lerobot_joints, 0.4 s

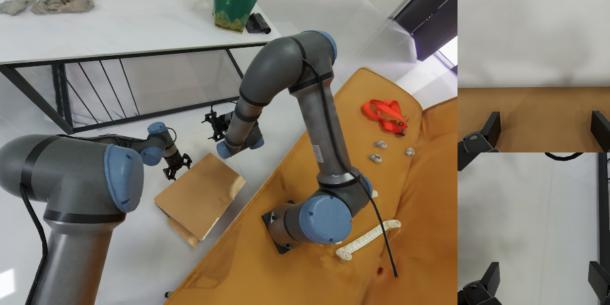R joints -83 -151 -120 28 115 -89, 567 -331 169, 36 47 -80, 89 8 45, 87. L joints -121 -165 -72 -55 66 -47, 409 -148 50, -51 -18 -84, 35 -94 -1, 87. Camera 109 -41 1002, 31 -37 -88, -43 -88 22
{"right_j1.pos": -82.6, "right_j2.pos": -151.0, "right_j3.pos": -119.6, "right_j4.pos": 28.3, "right_j5.pos": 115.0, "right_j6.pos": -88.5, "right_grip.pos": 99, "left_j1.pos": -121.2, "left_j2.pos": -164.9, "left_j3.pos": -72.1, "left_j4.pos": -55.2, "left_j5.pos": 65.5, "left_j6.pos": -47.2, "left_grip.pos": 100}

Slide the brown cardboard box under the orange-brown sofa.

{"right_j1.pos": -82.6, "right_j2.pos": -151.0, "right_j3.pos": -119.6, "right_j4.pos": 28.3, "right_j5.pos": 115.0, "right_j6.pos": -88.5, "right_grip.pos": 100, "left_j1.pos": -125.8, "left_j2.pos": -165.0, "left_j3.pos": -76.8, "left_j4.pos": -53.9, "left_j5.pos": 56.9, "left_j6.pos": -50.1, "left_grip.pos": 100}
